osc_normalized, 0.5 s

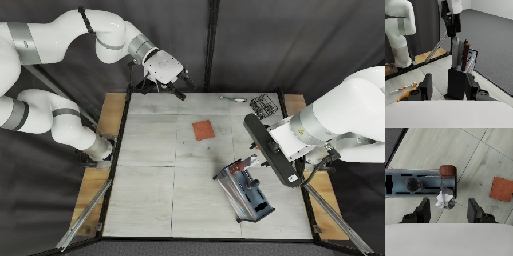R -119 -142 368, -5 25 -97, 88 48 8, 51. L 85 84 408, -59 -74 -31, -79 61 3, 48. Camera -276 66 880, 43 0 -90, 1 -100 0

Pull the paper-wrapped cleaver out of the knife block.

[-0.017, 0.049, -0.321, -0.001, 0.001, -0.001, -0.17, 0.000, 0.000, 0.000, 0.000, 0.000, 0.000, -0.10]
